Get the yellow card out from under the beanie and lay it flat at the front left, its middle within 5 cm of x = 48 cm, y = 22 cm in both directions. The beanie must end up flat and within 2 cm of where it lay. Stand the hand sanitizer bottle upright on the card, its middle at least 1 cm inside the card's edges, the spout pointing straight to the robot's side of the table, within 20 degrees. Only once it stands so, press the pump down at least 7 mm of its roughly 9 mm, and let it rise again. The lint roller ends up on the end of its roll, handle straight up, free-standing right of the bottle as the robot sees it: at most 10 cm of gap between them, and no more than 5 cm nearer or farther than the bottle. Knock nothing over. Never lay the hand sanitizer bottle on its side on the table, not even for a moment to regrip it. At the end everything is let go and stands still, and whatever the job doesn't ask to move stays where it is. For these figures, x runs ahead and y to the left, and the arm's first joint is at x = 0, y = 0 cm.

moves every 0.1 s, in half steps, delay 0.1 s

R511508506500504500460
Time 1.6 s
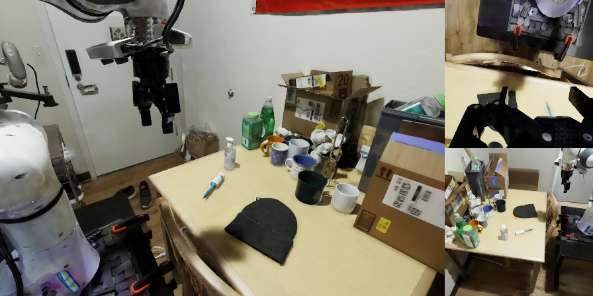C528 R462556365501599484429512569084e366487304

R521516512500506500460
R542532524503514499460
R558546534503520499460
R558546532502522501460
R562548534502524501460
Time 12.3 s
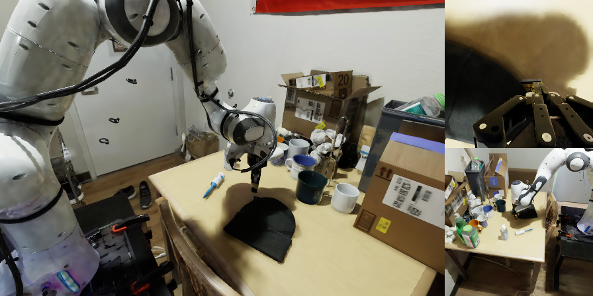C528 R531638417500600499520501598000e456496368

R496496500
R496498500
R497498501
hold
hold
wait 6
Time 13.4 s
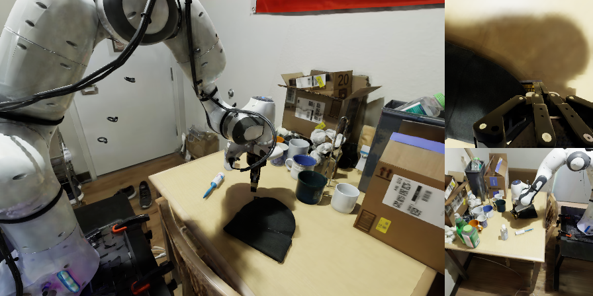C528 R531637417500600499520501598000e455496367

hold
hold
R475508499502498501540
R451514499502496501540
R441524499502494501540
R442532500501494498540
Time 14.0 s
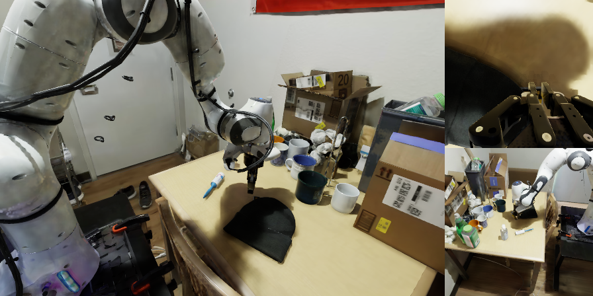C528 R525639417498600499518501598020e455495367

R464538499501496496540
R485540501502498494533
R501536503502498494524
R511534506502498494515
R519532507502500494506
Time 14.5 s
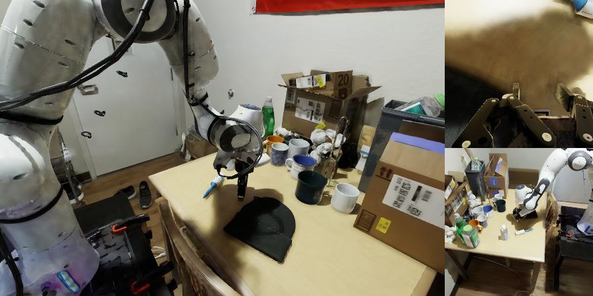C528 R519644416498600499517501599062e455495368

R523532506
R532526505
R538522506
R547518505
R549516505
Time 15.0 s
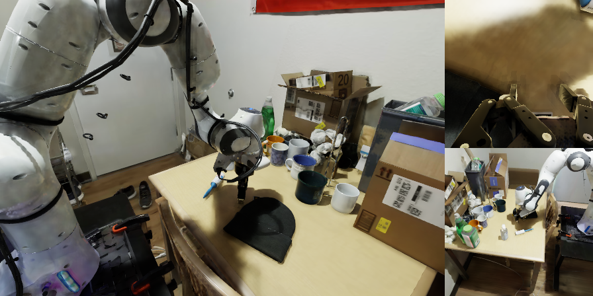C528 R521646416498600500518500598062e456497368

R547516505
R544518503
R539518504
R538518501
R538518501
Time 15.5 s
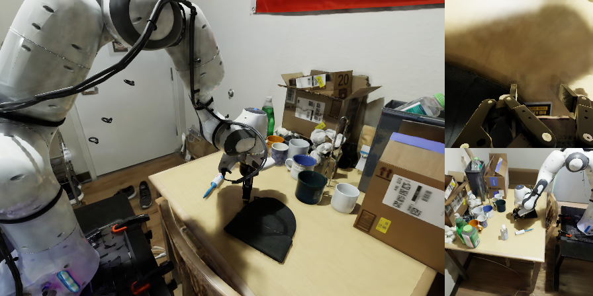C528 R525646415499600501519500598062e457498368

R536516501
R532516501
R527516501
R523516502
R520516503
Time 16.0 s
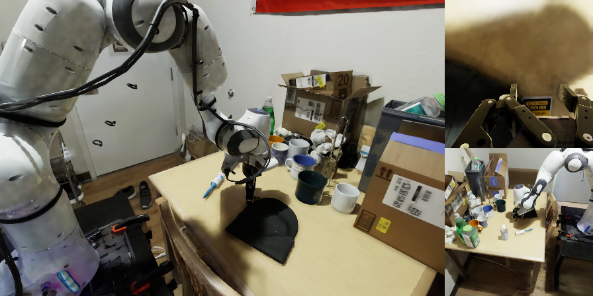C528 R528646415500600501518499598062e458499368

R516516502
R513512500
R509512499
R507512498
R505512498
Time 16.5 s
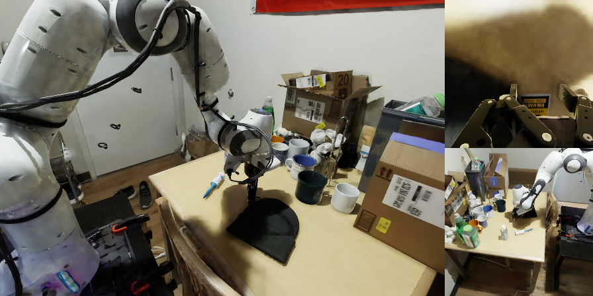C528 R529646416499600500517500599062e459500368

R505512498
R505512498
R505512498
R505512498
R505512498
R505512498
R505512498
R505512498
R503512497
R503500499
R500490500
R491488501
R480488503
R477494504
R473502503
R476508502
R478512501
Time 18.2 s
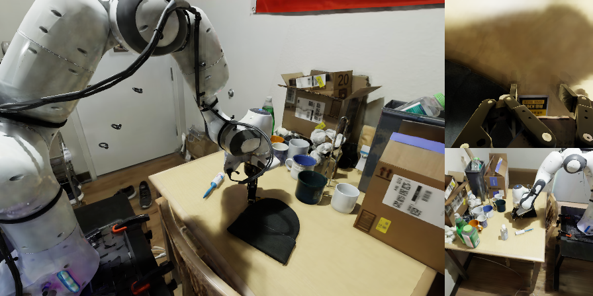C528 R528647416499600500516500599062e459500369

R487512500
R491512501
R493506502
R493506502
R497506501
R502508501
R507508498
R511508498
R515508499
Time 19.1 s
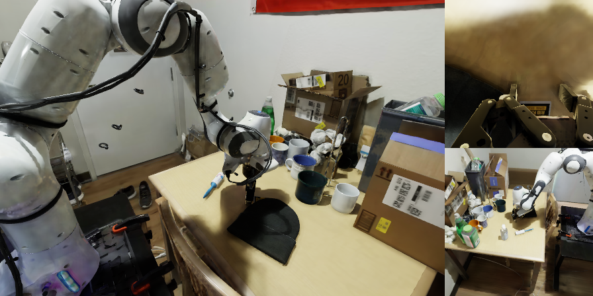C528 R527648416499600500516501599062e459501369

R518508498
R516506497
R515504499
R509504499
R507504498
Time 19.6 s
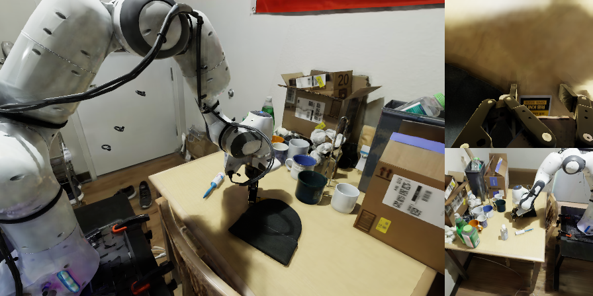C528 R530648416500600500516500599062e460502369

R503504499
R501504498
R501504498
R501504498
R501504498
R501504498
R501504498
R501504498
R501504498
R501504498
R500504500
R500504500500500500460
R500504500500500500460
R498504499500500500460
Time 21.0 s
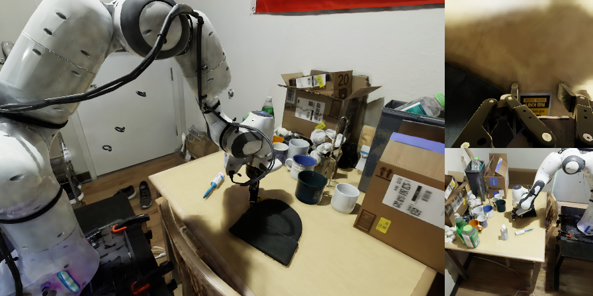C528 R531648415500600500517500599050e460502369

R491502501500498500460
R490502503500498500460
R490502503500498500460
R490502503500498500460
R490502503
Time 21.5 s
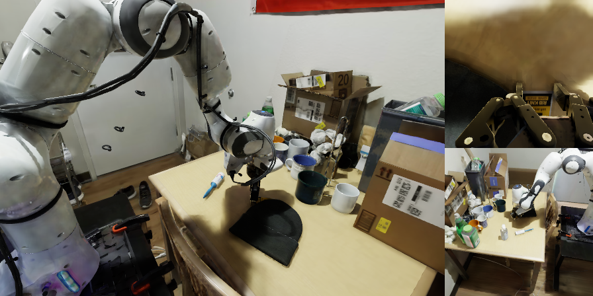C528 R531648415500600500517500599047e461501368

R490502503
R490502503
R490502503
R487492506
R482482508
R479474511504498500490
R476464514509498499490
R474462518522498498490
R473458522534498495490
R475456516541498494490
R475456510541498492490
R474458514534498493490
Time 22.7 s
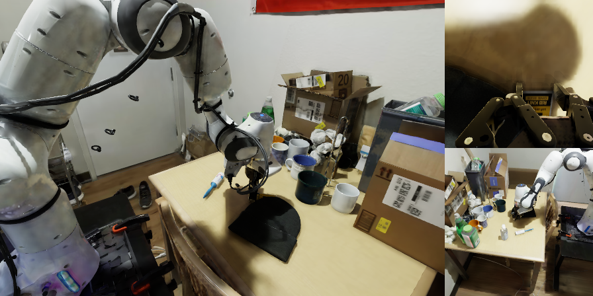C528 R530646419503598522517478596047e463500362

R472462524525498494490
R470466542515498495490
R467472560508498496490
R457458559501484496490
R453442553498472495490
